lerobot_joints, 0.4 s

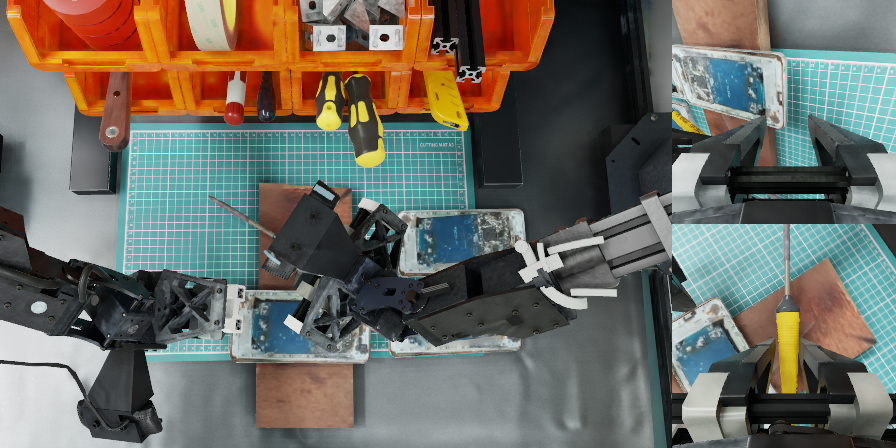R joints 21 20 18 -47 40 88, -76 -3 68, 33 48 -82, 84 -55 1, 19. L joints -25 6 38 20 24 51, -134 105 55, -5 -42 -91, 3 91 -42, 38. Camera -151 -9 689, 18 -4 -98, -2 -100 3
{"right_j1.pos": 21.4, "right_j2.pos": 19.6, "right_j3.pos": 18.0, "right_j4.pos": -46.9, "right_j5.pos": 40.2, "right_j6.pos": 88.3, "right_grip.pos": 34, "left_j1.pos": -24.5, "left_j2.pos": 5.6, "left_j3.pos": 38.0, "left_j4.pos": 20.1, "left_j5.pos": 24.0, "left_j6.pos": 51.0, "left_grip.pos": 67}

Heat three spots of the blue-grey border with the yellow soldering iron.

{"right_j1.pos": 18.6, "right_j2.pos": 22.3, "right_j3.pos": 17.9, "right_j4.pos": -53.3, "right_j5.pos": 37.5, "right_j6.pos": 92.7, "right_grip.pos": 0, "left_j1.pos": -25.3, "left_j2.pos": 4.7, "left_j3.pos": 38.4, "left_j4.pos": 20.6, "left_j5.pos": 23.8, "left_j6.pos": 50.1, "left_grip.pos": 69}
